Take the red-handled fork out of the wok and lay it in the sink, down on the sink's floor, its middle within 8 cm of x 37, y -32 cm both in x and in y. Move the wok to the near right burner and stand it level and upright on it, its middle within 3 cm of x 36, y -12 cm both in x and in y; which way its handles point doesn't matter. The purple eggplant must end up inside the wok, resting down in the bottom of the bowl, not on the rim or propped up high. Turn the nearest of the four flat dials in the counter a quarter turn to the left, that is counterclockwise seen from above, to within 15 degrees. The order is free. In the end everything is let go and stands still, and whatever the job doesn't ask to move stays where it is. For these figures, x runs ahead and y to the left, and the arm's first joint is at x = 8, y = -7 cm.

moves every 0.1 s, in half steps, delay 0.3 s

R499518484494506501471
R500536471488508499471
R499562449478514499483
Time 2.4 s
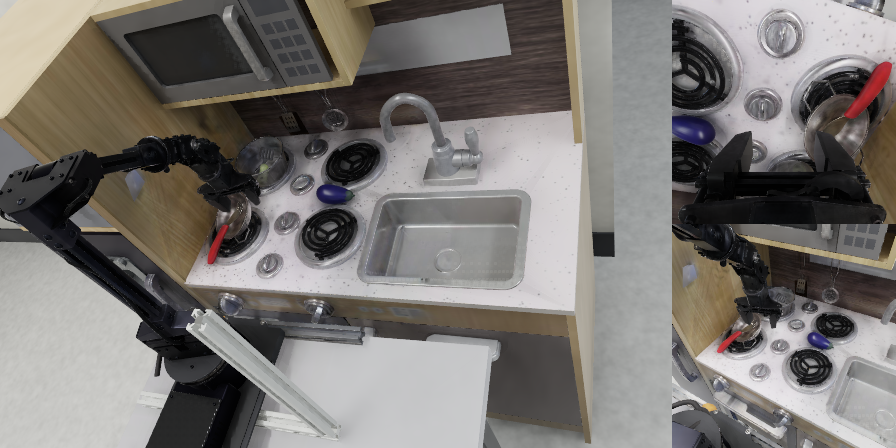C546 R397645403498598520400498503051

R498580432471518500500
R500580441473514500500
R499568455478512499500
R499556475488506499500
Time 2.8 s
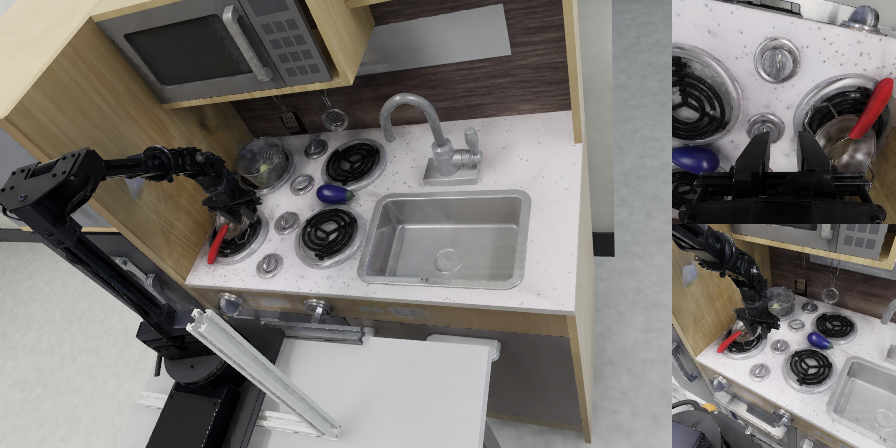C546 R397654394498600509401497515023

R499552484494498499500
R500544490
R498540491
R499526494498496500477
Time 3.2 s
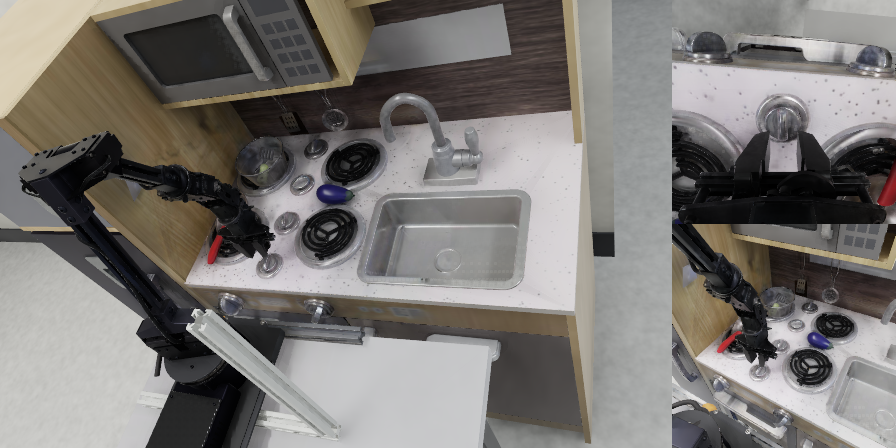C546 R397664389499600501402498521023

R499514496498496500477
R498506500498498500490
R498504500498498500494
R500504498498496500494
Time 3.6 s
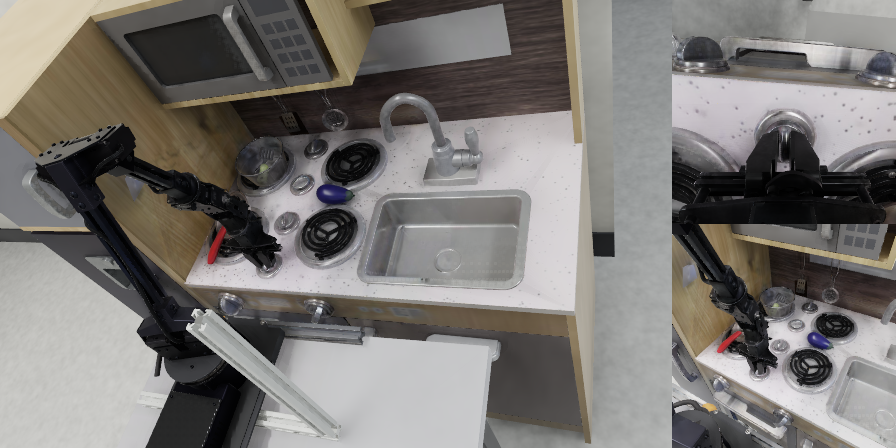C546 R397670388499600500402499521008

R500506498498496500494
R498506500
R498504498
R498504498
R498506500
R498506500
R500504498
R500504498
R500504498
R500504498498470500494
R500504498498442500494
R500504498498416500494
R498504498498398500494
R498504498498392500494
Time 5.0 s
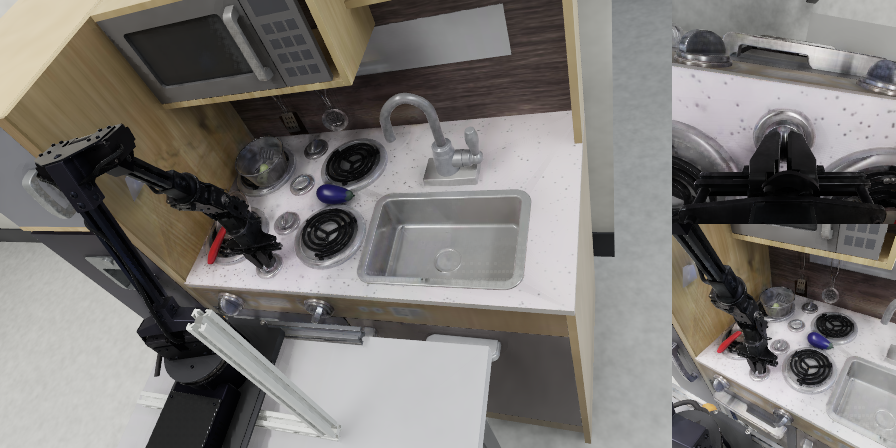C546 R397670388499600500400499502007

R500504500500392500494
R498504500500396500494
R498504498498402500494
R498504498498426500494
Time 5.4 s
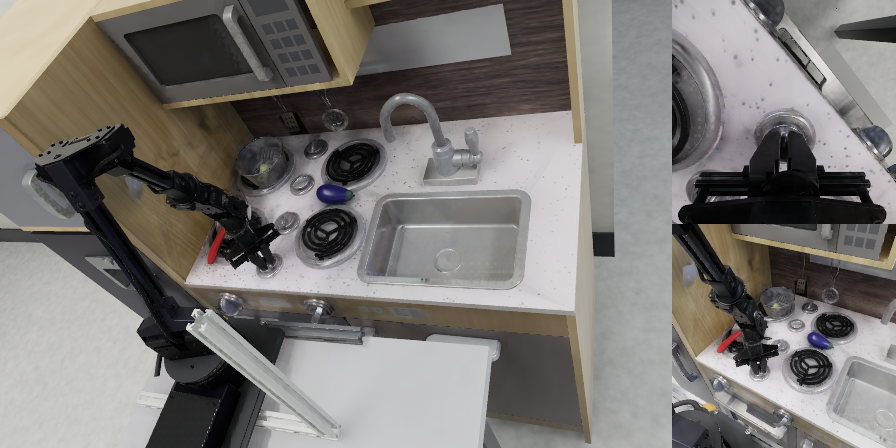C546 R398670388500600500420500440007

R497504497500450500494
R497498495500474500514
R497492497500490500508
R497494495498496500505
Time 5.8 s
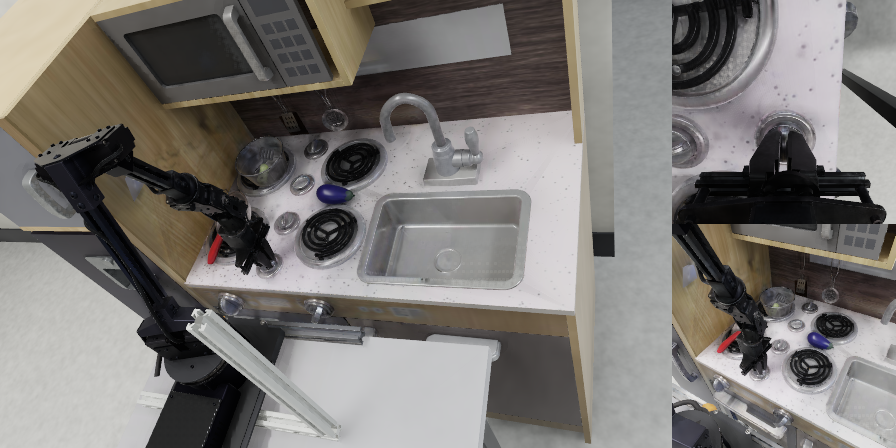C546 R398670388501600501469501405007

hold
hold
hold
hold
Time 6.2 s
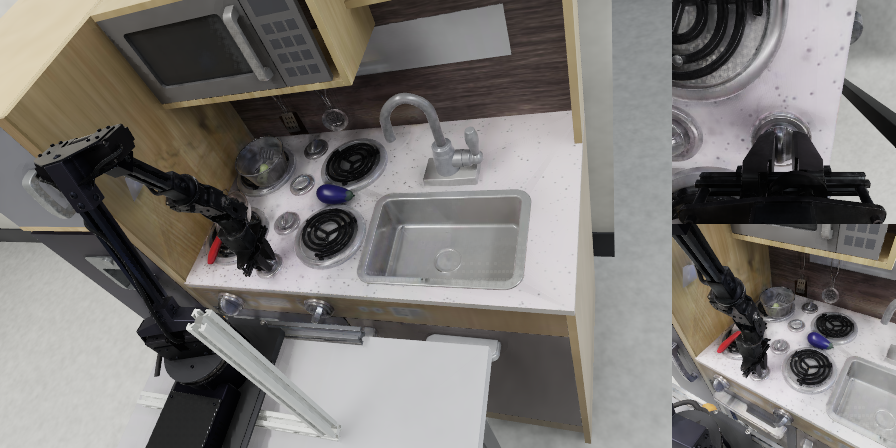C546 R398670387501600500475500403014

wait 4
R496480501
R493460503
R485454513504526501500
R481460521506554499500
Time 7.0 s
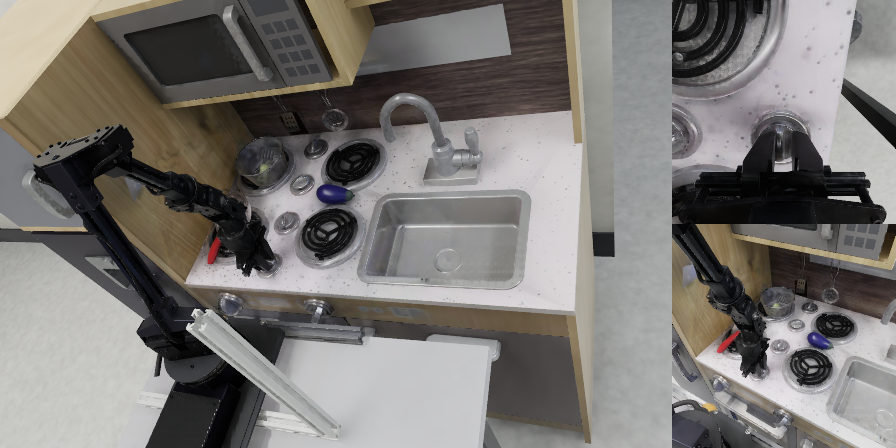C546 R398669387501600498476498403014

R475472521504572499530
R472478527506580499530
R469484528506580499519
R467486528504580499500
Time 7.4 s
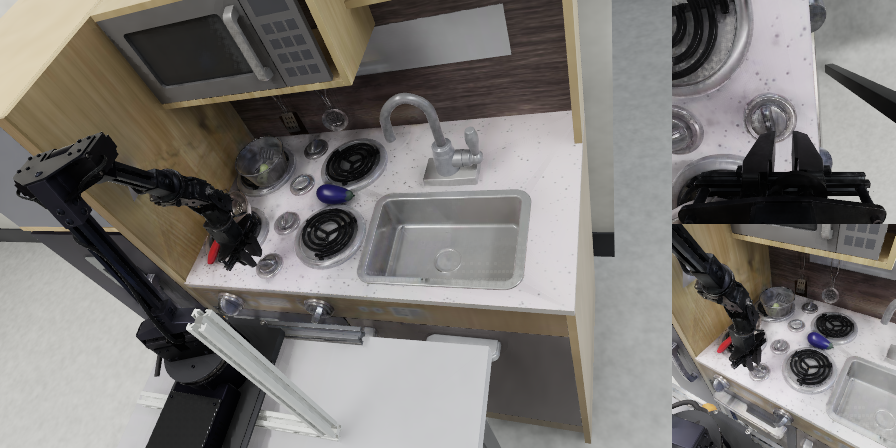C546 R394662387500600496445497416025

R465486529504580501500
R465488529504582501500
R465490527504582501500
R466490525504582501500
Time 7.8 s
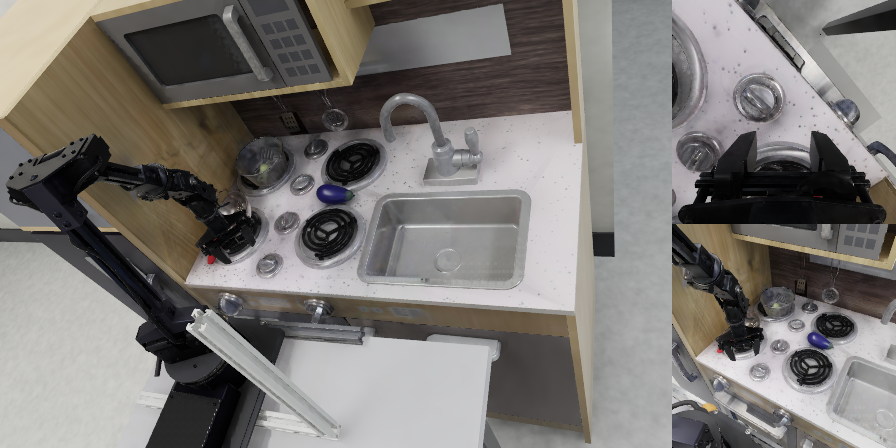C546 R389659390500600497410499456044

R466492525502582500500
R464494525502582500500
R466500523502578500500
R469502522502576500500
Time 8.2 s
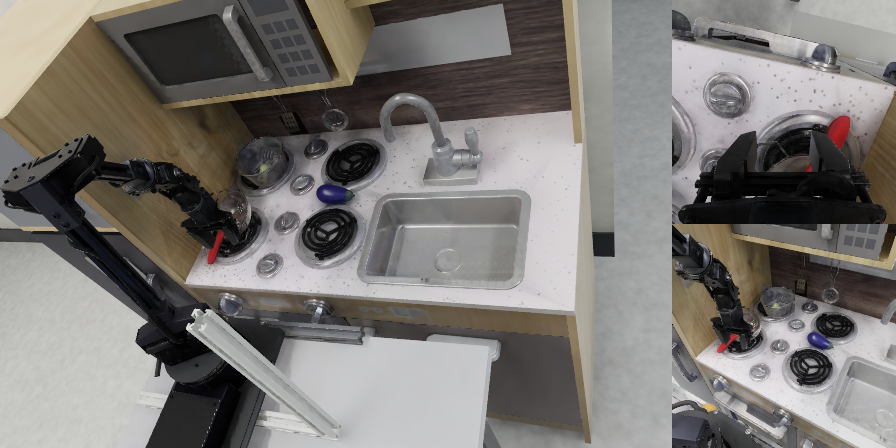C546 R381656395498600500403498525044

R467512522500554500500
R462520525500530500500
R467524522500514500500
R474526517
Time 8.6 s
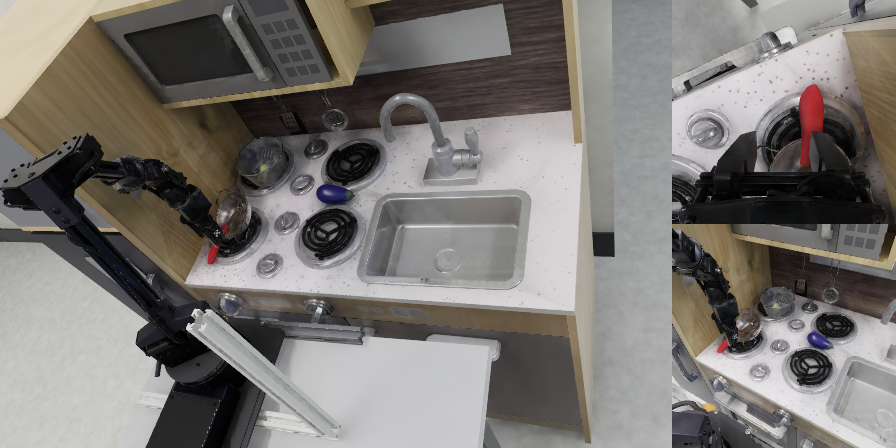C546 R375656399498600501428498570044

R487518514
R494508511
R497502512
R497502512
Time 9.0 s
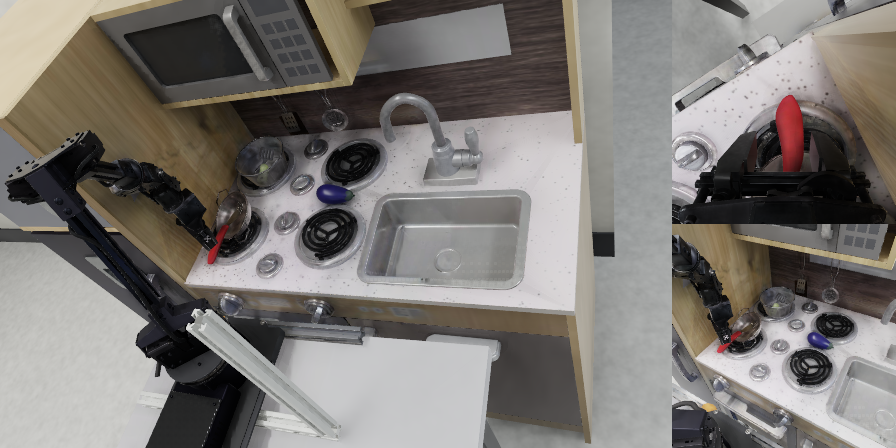C546 R370659400499600498432500573044

R497502512
R497502512
R498500510
R499502504
hold
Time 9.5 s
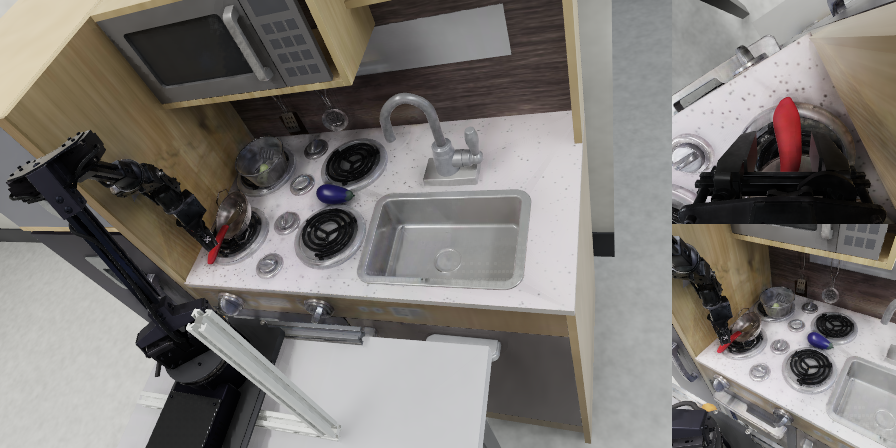C546 R370660401498600499432500574044

hold
hold
hold
R506512499
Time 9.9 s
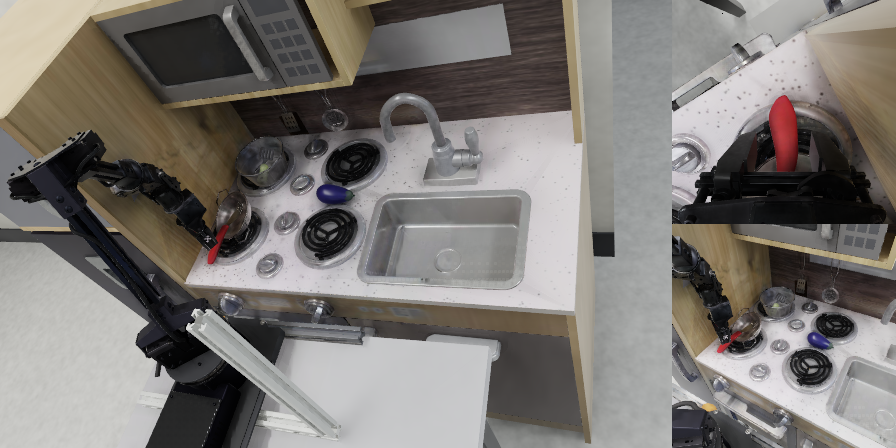C546 R370660401498600500433499574044

R513526499498502498500
R513536495
R512540490494502499500
R510534492
R508528491
R506516493498502500492
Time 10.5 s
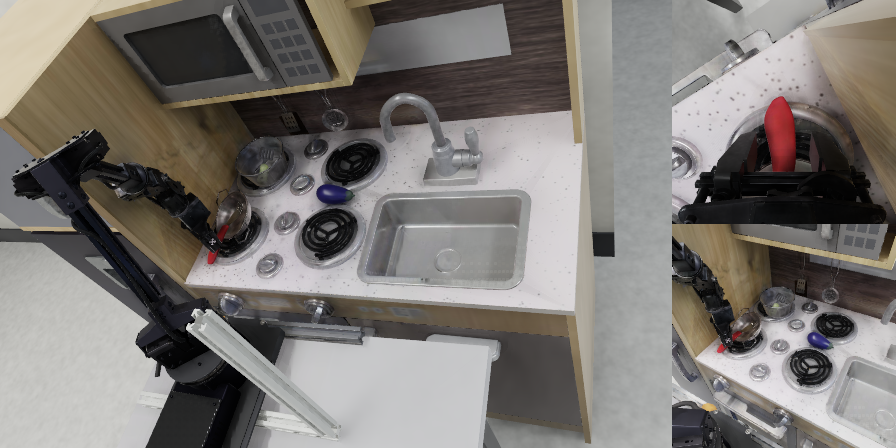C546 R370665402499600501432498573044

R506508493498502500492
R506504493496502499484
R504504491496500499484
R506504491496500499484
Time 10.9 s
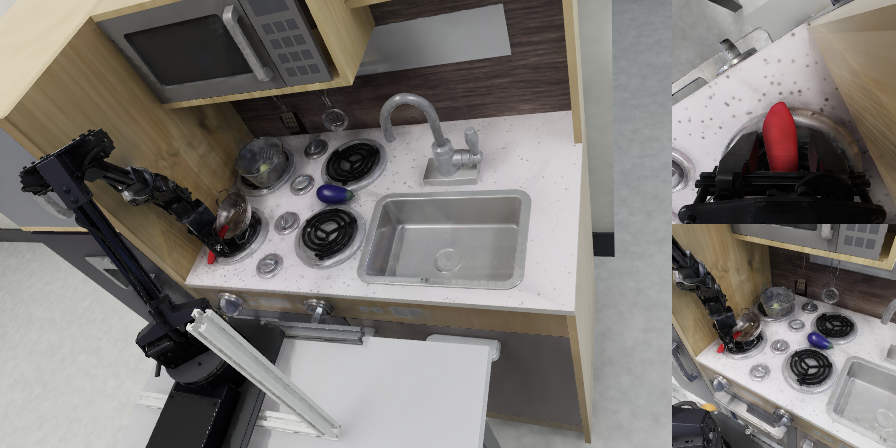C546 R370668402499600501432499574040

R506502491496500499484
R506502493498502500485
R503502495498502500492
R503502495498500500492
